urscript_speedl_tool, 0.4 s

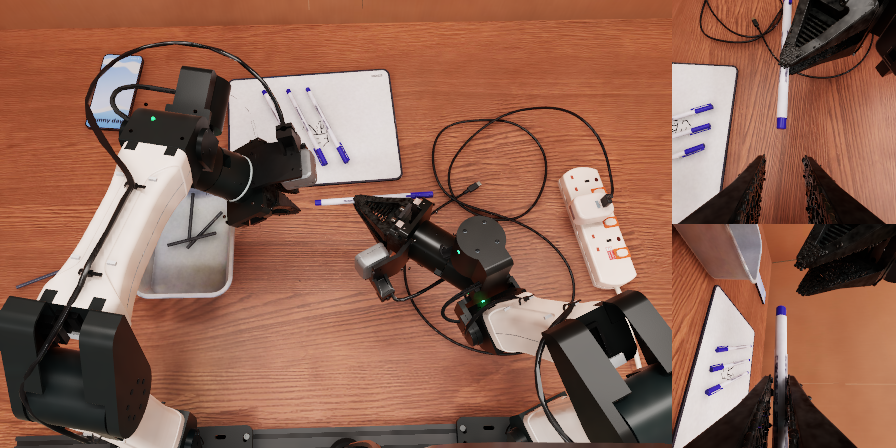R 36 748 312, -80 10 59, -2 -99 14, 8. L -62 725 310, 64 77 4, 9 -2 -100, 24. Camera 905, 0 93 35, 100 0 0

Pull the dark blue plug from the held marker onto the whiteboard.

speedl(in_tool([0.000, 0.001, 0.000, 0.01, 0.01, -0.01]), a=5) # right
rq_move(250) # right
speedl(in_tool([0.002, -0.001, 0.000, 0.00, 0.00, 0.00]), a=5) # left
rq_move(189) # left
